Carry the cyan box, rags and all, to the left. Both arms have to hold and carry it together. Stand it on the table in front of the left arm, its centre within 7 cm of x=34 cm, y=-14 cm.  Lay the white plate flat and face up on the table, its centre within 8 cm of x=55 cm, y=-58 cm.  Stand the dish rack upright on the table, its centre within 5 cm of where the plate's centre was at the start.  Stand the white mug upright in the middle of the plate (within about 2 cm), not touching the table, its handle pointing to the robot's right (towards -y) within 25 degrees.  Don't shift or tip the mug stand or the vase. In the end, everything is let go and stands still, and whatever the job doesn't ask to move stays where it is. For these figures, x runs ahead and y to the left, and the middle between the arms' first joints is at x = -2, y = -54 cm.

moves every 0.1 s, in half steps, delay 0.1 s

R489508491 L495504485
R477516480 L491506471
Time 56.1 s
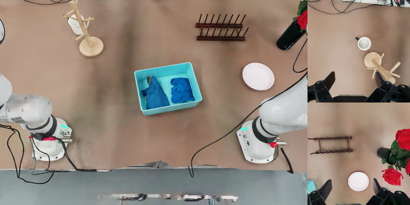C567 R656664473500600495600500497088e641614360 L372666478503600508600496506088e373610353

R454534458501498502500 L482514436
R434546435501496502500 L472516406
R410560404503496503492 L474524365502500499500
R393570381504494502492 L476532334
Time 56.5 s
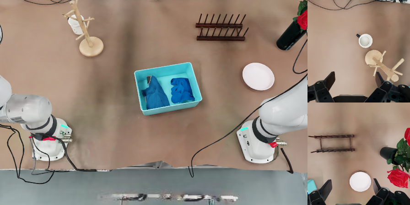C567 R650670471499600494600501499088e640612356 L370669472503600506600496508088e373609347

R385578366504494502488 L497544315503500500495
R383582358504494502500 L515556308503500500495
R388586357506494500492 L544566318503500500490
R390586360507494502500 L567574329504498502495
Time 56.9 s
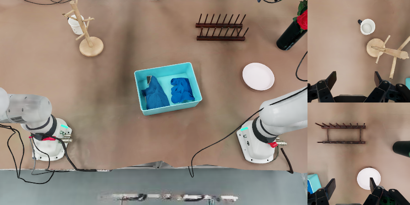C567 R632683456498600494600502503075e637607341 L370675449505600504600495508083e372606327

R391586364507494502493 L594578351504496502491
R390584365507496505500 L612580367506496500500
R388584369505496506492 L626578386504494499493
R389582371505496506500 L635574400505494496500
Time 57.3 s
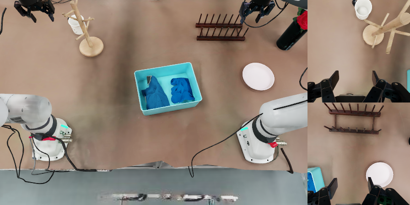C567 R612699436499600495600502508068e636605325 L386689427503600503600497509074e373608306

R389580374505496506492 L639572413505494496493
R389580377507496508500 L639570420505494496500
R390578378507496508492 L639570423502494496493
R393578378507498505500 L639568423502492496500
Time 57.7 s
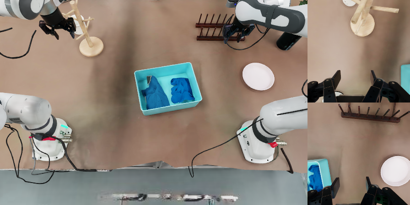C567 R596711421497600495599503512060e636605317 L405699416503600503599496510067e374610299

R394578380507498505492 L639566426502492496493
R394576383507496505500 L638566427502492496500
R401572390505496506493 L639568428502494496493
R406568396505498506500 L640572433499494496500
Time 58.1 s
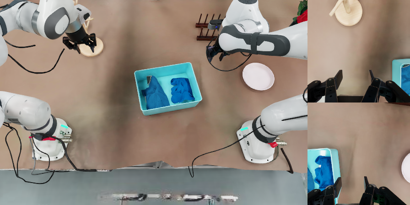C567 R578725404496600497599504516051e635606313 L427709405504600503599496512060e374610298

R421558415504498505495 L644574434498494494494
R430552428 L645576436496494495500
R446540449 L648578436495492494493
R456532464500502506500 L652576435493492495500
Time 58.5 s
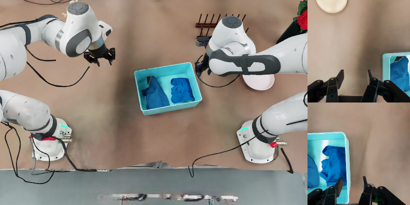C567 R566734390495600499598505519046e634606312 L448720395504600505599495514054e377609303

R470520481 L648570439492494494494
R482512492 L645564444492494494500
R490506495 L624554454493496495500
R492502497 L606546467495496497500
